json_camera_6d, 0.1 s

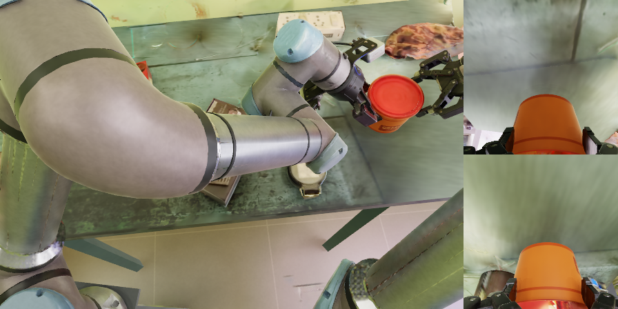R 415 -127 755, -67 36 65, 6 90 -43, 77. L 329 -117 762, 73 26 64, -6 -90 44, 79. Camera 760, -4 -43 -90
{"right": {"position": [0.415, -0.127, 0.755], "rotation": [0.737, 0.247, 0.629, 0.064, 0.901, -0.429], "gripper": 0.077}, "left": {"position": [0.329, -0.117, 0.762], "rotation": [-0.685, 0.359, 0.634, -0.063, -0.896, 0.440], "gripper": 0.079}}

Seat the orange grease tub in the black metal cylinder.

{"right": {"position": [0.370, -0.177, 0.707], "rotation": [0.735, 0.249, 0.631, 0.065, 0.900, -0.431], "gripper": 0.039}, "left": {"position": [0.286, -0.170, 0.711], "rotation": [-0.679, 0.359, 0.640, -0.065, -0.898, 0.435], "gripper": 0.040}}
